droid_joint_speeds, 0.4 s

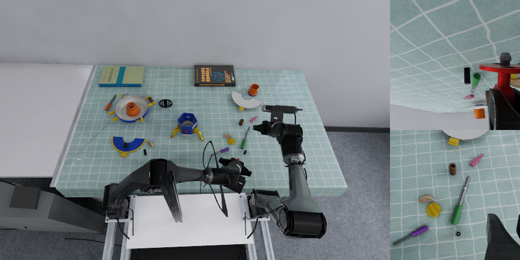R joints -6 57 -51 0 51 0, 264 -322 246, 60 -7 -80, -9 -100 1, 21. L joints -86 129 -102 46 51 99, 171 -216 86, 58 -32 -75, 48 88 -1, 10. Camera -194 -8 968, 52 -2 -85, -1 -100 2

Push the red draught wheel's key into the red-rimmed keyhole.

[0.00, 0.00, 0.00, 0.00, 0.00, 0.00, 0.79, 0.04, -0.03, -0.01, -0.05, 0.04, -0.14, 1.00]
